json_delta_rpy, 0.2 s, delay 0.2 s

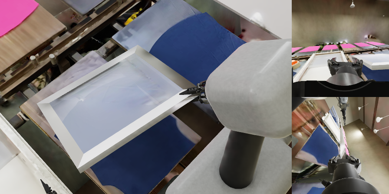R 308 -229 191, 66 71 -25, 39 -3 92, 26. L 416 339 235, 93 -24 -27, -24 -97 0, 89. Camera -41 323 1266, 35 -37 -86, -72 -69 0

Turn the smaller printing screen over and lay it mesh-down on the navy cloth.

{"right": {"position": {"x": -2.7, "y": -15.1, "z": 43.3}, "rotation": {"roll": 1.8, "pitch": 6.9, "yaw": -1.8}, "grip": 0.17}}
